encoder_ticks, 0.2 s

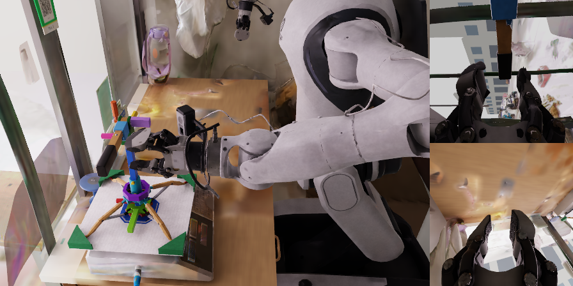R joints 115 -41 -140 -103 -146 36 -50, 246 -510 288, 13 31 -94, -22 94 28, 29. L joints 8 15 16 -124 103 29 -20, 446 446 389, 100 -1 0, 0 0 -100, 45. Camera 245 1013 825, 6 -81 -58, -100 -7 0
3356,1576,453,875,382,2463,1476,29,2136,2223,2228,641,3222,2379,1816,45

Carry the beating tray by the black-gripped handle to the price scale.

3356,1576,453,875,382,2463,1476,30,2144,2256,2235,617,3231,2389,1824,46
